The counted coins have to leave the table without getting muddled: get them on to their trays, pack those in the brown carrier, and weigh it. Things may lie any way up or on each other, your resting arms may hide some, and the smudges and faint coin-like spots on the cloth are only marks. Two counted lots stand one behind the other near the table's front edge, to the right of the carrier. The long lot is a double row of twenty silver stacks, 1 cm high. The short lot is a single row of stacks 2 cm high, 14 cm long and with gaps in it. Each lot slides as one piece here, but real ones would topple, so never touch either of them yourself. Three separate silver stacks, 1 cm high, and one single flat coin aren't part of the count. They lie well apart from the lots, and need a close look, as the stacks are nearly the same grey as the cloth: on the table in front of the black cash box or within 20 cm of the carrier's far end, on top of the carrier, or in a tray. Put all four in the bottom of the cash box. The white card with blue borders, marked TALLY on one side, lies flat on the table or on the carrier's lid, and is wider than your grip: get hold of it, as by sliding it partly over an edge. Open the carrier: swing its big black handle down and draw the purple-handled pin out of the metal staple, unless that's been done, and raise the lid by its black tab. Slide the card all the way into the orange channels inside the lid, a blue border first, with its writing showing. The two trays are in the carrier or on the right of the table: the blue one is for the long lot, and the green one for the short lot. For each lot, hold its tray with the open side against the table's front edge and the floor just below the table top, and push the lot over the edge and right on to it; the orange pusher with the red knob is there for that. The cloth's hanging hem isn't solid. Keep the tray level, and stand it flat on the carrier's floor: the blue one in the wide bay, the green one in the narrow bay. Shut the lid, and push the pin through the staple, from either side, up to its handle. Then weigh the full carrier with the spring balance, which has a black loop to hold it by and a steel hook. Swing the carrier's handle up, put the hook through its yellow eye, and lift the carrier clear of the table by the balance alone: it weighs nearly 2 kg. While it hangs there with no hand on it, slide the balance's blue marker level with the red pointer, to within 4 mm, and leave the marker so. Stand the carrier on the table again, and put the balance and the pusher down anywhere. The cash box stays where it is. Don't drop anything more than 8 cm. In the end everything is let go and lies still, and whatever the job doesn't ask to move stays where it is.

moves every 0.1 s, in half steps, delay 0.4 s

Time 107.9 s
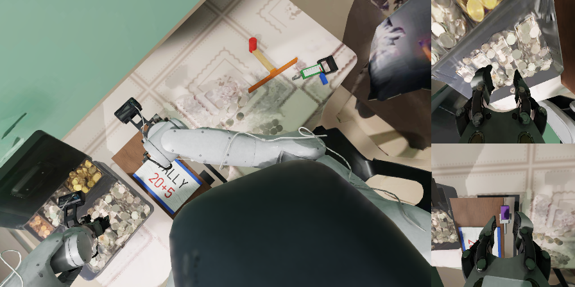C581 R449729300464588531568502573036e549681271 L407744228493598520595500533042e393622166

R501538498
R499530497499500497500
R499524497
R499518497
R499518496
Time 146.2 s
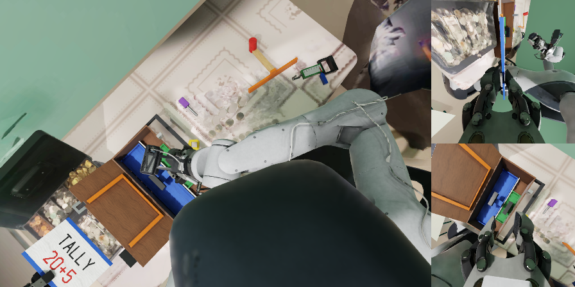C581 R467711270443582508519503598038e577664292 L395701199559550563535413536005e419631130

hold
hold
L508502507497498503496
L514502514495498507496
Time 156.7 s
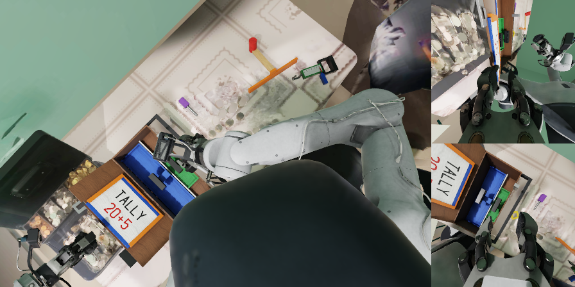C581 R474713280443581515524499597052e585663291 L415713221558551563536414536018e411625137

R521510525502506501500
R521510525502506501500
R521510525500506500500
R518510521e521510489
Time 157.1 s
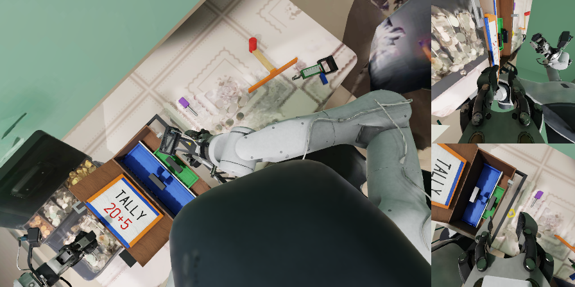C581 R477715284444581517528499596052e589663290 L416712222559551563536414536018e411625136

R518510521499506502500e522510487
R520512522499506502500
R521512525500506500500
R521510525500506500500
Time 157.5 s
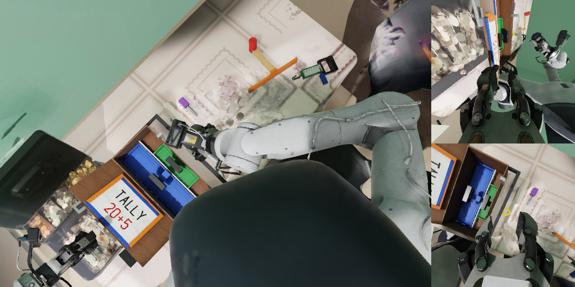C581 R481717289444581520531499595052e593663289 L416712222558551563536414536018e412625136

R521512525500506500500
R523512525500506500500
R523512525500506500500
R520510522500506500500
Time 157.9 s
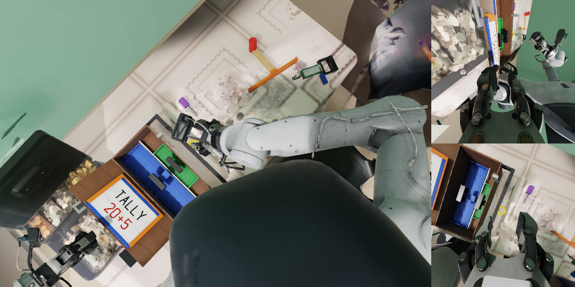C581 R484718293444580522534499594052e597664288 L416712222558551563536414536018e412625136

R518510521500506500500
R520510522500506500500
R521512525500506500500
R521512525498506499500
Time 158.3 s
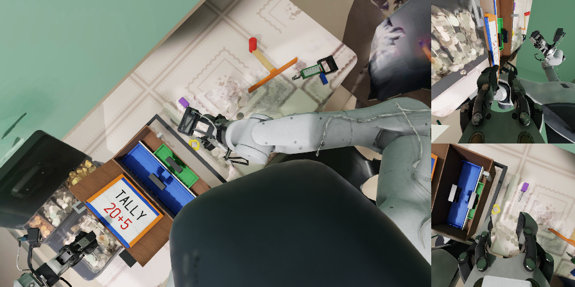C581 R488720297445580524538498593052e601663286 L416712222558551563536414536018e412625136

R521512525498506499500
R522510527499506502500
R523512525499506502500e518506485
R520512522500506500500
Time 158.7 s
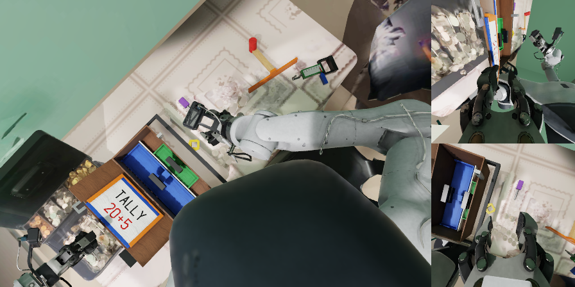C581 R491722301445580526541498591052e604663285 L416712222558551563536414536018e412625136

R518510521500506500500
R520510522500506500500
R523512525500506500500
R523512525500506500500
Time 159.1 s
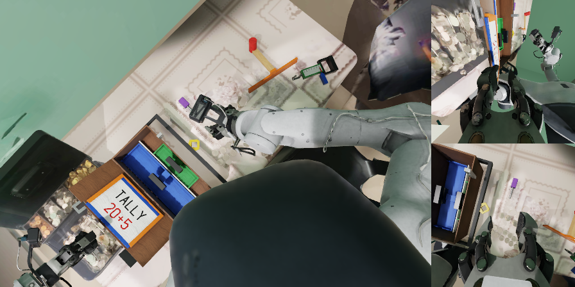C581 R494723306445579528544499590052e607663284 L416712222558551563536414536018e412625136

R523512525500506500500
R521510525500506500500
R521512525500506500500
R520510522
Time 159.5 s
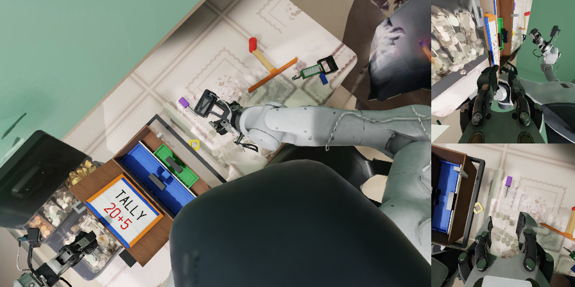C581 R498725310446579530547499588052e609663282 L416712222558551563536414536018e412625136

R520510520500506500500
R521510523500508500500
R521512523500506500500
R523512525500506500500
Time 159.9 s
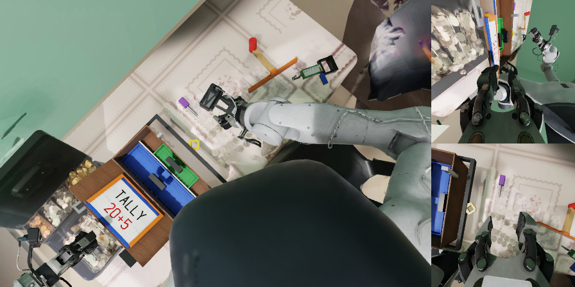C581 R501727315447578532550498586052e611663281 L416712222558551563536414536018e412625136

R523510525500506500500
R523510525500506500500
R521512525500506500500
R520510522500506500500
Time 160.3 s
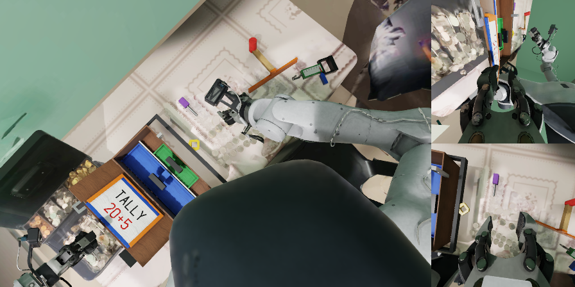C581 R504729319448578534553498585052e612663280 L416712222558551563536414536018e412625136

R520510520499506502500e509508488
R520510522499506502500e509508488
R523512523500506500500
R523512525500506500500
